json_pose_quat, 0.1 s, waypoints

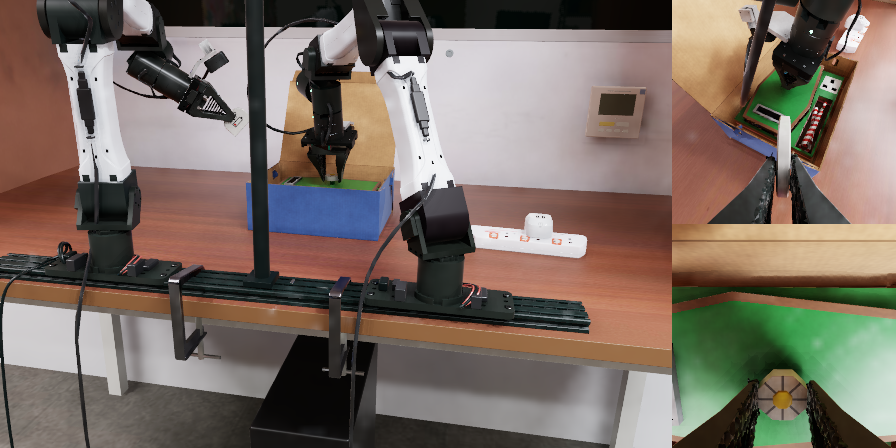R 389 -13 95, 25 -2 -97, -4 -100 1, 28. L 317 178 220, 33 -78 -53, -92 -40 0, 7. Camera -749 -257 367, 93 19 -31, 20 -98 1
{"right": {"position": [0.389, -0.013, 0.095], "rotation": [0.006, 0.992, -0.017, 0.127], "gripper": 0.028}, "left": {"position": [0.317, 0.178, 0.220], "rotation": [0.266, 0.731, -0.481, 0.404], "gripper": 0.007}}

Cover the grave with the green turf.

{"right": {"position": [0.389, -0.015, 0.087], "rotation": [0.008, 0.992, -0.015, 0.128], "gripper": 0.000}, "left": {"rotation": [0.264, 0.732, -0.482, 0.402], "gripper": 0.000}}
